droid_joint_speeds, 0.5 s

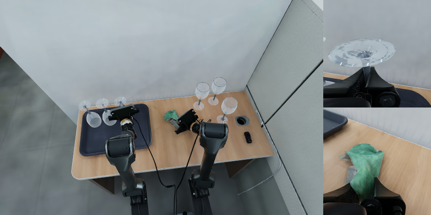R joints -16 108 -33 -62 -39 22, 368 -113 23, 66 43 -62, 55 -83 1, 25. L joints 0 101 -34 -14 -50 7, 442 208 147, 96 20 -20, 21 -98 0, 7. Camera -173 26 1047, 54 -4 -84, -11 -99 -3

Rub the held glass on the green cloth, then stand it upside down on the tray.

[-0.01, 0.00, 0.00, -0.01, -0.01, 0.01, 0.25, -0.01, 0.00, 0.01, -0.01, -0.04, 0.00, 0.44]
